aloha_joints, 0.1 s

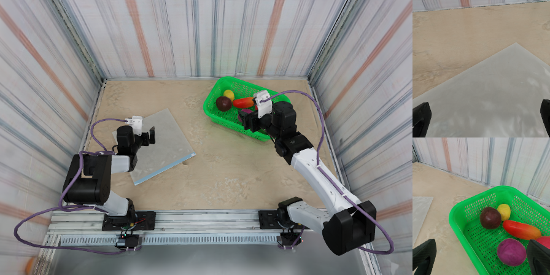R joints 19 62 49 -7 -8 -4, 348 -158 268, 83 43 -36, 47 -88 3, 77. L joints -1 87 23 38 3 3, 385 286 77, 89 -7 -46, -9 -100 -1, 96. Camera -165 3 956, 49 0 -87, -1 -100 0
[-0.024, 1.526, 0.397, 0.662, 0.055, 0.046, 1.00, 0.334, 1.086, 0.848, -0.128, -0.146, -0.076, 0.80]

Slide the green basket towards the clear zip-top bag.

[-0.024, 1.526, 0.397, 0.662, 0.055, 0.046, 1.00, 0.305, 1.244, 0.978, -0.260, -0.309, -0.234, 0.71]
